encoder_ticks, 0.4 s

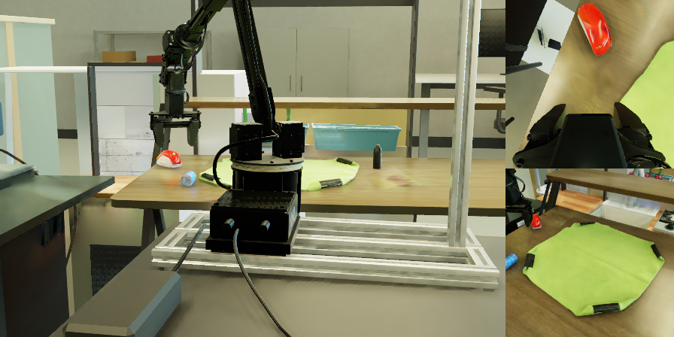R joints 34 27 -4 -1 59 6, 339 222 69, 8 6 -99, 48 -88 -2, 51. Camera -822 -111 250, 97 15 -19, 16 -99 -1
2436,2357,2006,2039,2715,2112,51

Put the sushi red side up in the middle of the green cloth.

2418,2477,1795,2051,2788,1969,51
